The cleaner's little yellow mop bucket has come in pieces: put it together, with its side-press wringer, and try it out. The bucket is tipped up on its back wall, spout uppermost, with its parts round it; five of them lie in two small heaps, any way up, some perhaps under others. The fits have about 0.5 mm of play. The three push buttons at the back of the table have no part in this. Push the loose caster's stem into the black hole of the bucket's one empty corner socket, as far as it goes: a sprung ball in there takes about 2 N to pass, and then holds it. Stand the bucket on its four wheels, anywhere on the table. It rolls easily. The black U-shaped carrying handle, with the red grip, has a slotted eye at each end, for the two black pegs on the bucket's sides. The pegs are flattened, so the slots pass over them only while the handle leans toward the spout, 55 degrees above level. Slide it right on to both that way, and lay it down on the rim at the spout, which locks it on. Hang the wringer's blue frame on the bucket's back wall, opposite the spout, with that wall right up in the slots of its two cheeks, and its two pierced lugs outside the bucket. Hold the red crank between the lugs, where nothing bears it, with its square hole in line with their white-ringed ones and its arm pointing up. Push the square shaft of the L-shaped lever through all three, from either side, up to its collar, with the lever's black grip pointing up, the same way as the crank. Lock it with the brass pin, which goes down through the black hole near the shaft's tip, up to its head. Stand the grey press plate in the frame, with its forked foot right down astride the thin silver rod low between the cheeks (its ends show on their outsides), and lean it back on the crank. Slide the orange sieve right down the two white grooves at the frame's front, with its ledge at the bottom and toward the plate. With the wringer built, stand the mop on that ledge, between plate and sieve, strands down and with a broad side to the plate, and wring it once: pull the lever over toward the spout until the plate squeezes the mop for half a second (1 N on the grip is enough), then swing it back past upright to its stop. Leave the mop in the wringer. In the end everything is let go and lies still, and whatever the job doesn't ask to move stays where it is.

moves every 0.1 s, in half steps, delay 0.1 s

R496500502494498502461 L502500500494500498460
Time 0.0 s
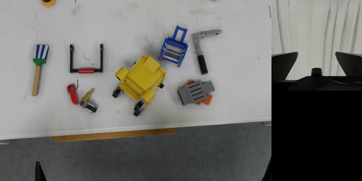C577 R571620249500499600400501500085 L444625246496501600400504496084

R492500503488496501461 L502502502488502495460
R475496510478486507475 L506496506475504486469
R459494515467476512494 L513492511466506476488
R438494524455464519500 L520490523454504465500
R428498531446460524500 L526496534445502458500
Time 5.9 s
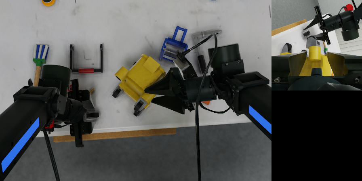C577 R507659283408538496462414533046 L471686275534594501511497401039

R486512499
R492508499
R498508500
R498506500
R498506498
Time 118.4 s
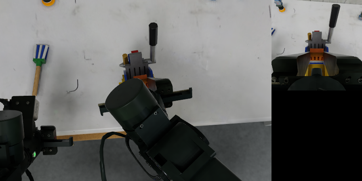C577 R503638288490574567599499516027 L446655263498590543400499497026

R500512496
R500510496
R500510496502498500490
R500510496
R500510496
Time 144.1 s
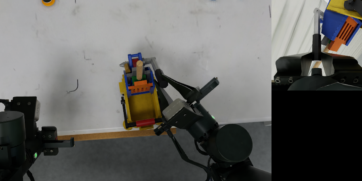C577 R512637289436499577431546444018 L447655263498590543400499498026

R502508500
R504508500
R504508500
R504508500
R502508500
R502508500
R502506500
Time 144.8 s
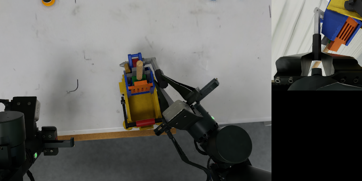C577 R512637289436498577431547444018 L447655263498590543400499498026

R502506500
R502506500
R502506502
R502506502
R502504500
R502504500
R502504500
R502504502
R502504502
R502504500
R502504500
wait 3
R499496510484500497514
R499488518468500496500
R492474524462496497496
R480458525464492504491
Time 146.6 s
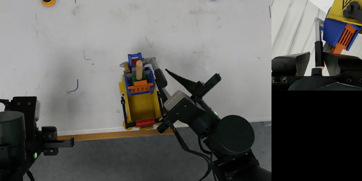C577 R514639292439514578432541439028 L447655263498590543400499498026

R480462529464492504500
R482462531464492504500
R480466533464492506500
R480468533464494506500
R480470535464494506500
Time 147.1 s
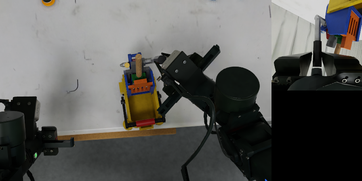C577 R512635300438540568433519428022 L447655263498590543400499498026

R479474537464494506500
R479478539464494506500
R477480537464496506500
R477480518478494507500
R475482514481494509500
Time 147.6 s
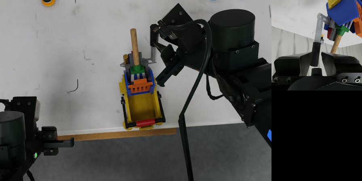C577 R512635309440561552432496426022 L447655263498590543400499498026

R472480522481494509500
R474478526483494509500
R477480514491494509500
R477480512493494508500
R477478518493496508500
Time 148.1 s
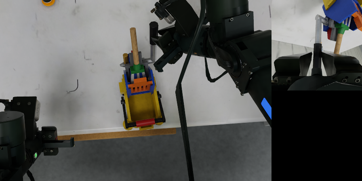C577 R511636312441570540432483428022 L447655263498590543400499498026

R477478520493496508500
R477478520493496510500
R477480520493496510500
R477478516497496510500
R479476513503496508500
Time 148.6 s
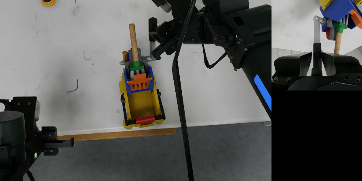C577 R510637315441575531432475431022 L447655263498590543400499498026

R479476511507496509500
R479476511509496509500
R479476513509496509500
R479476513509496509500
R481480511509496509500
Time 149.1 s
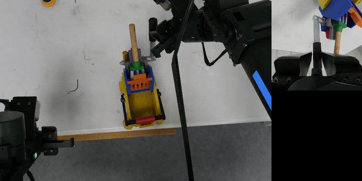C577 R509636316440574530433474431022 L447655263498590543400499498026

R487486507506498506500
R496492504
R498496502
R498496502
hold
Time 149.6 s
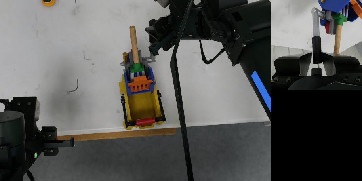C577 R508635316438572531434473430022 L447655263498590543400499498026

hold
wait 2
R508492497500500500509
R517484491500500498509
R548480479498508496505
R572480467495514492500
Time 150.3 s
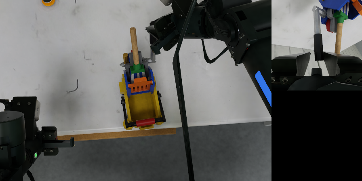C577 R511632315438572532433473431030 L446655263498590543400499498026

R603494457493526483500
R622508446491536479500
R623520436490540477500
R617524432491540479500
R609530423491538479500
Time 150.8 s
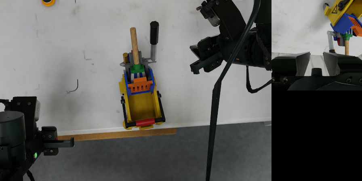C577 R538634301459582540414480453030 L446655263498590543400499498026

R608532419491538479500
R600536413491538479500
R596542410493536482500
R591546406493536482500
R587548404493536482500
